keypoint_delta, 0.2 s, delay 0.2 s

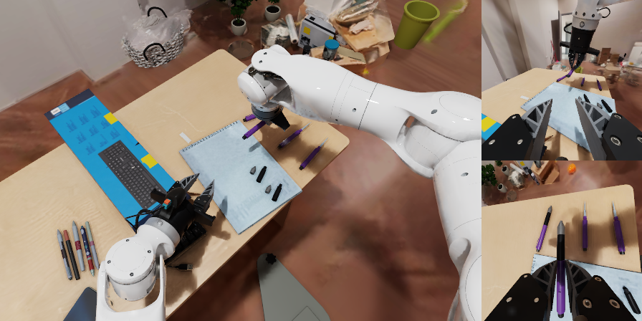R 65 656 531, 7 94 34, 66 21 -72, 14. L -84 631 336, 41 28 87, 90 1 -43, 36. Camera 763, 0 85 53, 100 0 0

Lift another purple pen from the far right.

R430464409489498499478492527 L500500500505500498496500502
